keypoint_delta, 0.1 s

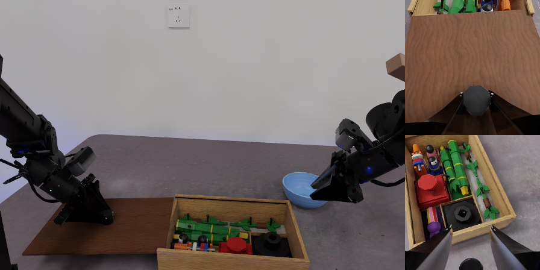R 229 312 473, -65 71 28, 40 0 92, 39. L -215 398 502, 73 68 -1, 0 -1 -100, 24. Camera 478, 0 38 93, 100 0 0

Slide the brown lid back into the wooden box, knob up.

R500500500499500496502500504 L507495501496505510497505485
